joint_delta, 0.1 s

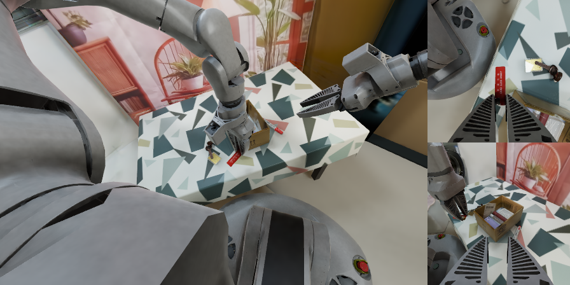R joints -7 -57 -45 -113 38 -41 52, 494 -4 212, 11 76 -65, 99 -14 0, 40. L joints -77 40 149 -123 37 -38 -32, 365 182 113, 4 0 -100, 52 85 2, 21. Base. Head 25 54. Camera 29 48 643, 51 36 -78, 32 -92 -22

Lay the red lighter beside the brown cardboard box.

R500500500500500500500501 L494511495513449509480494 B500500500
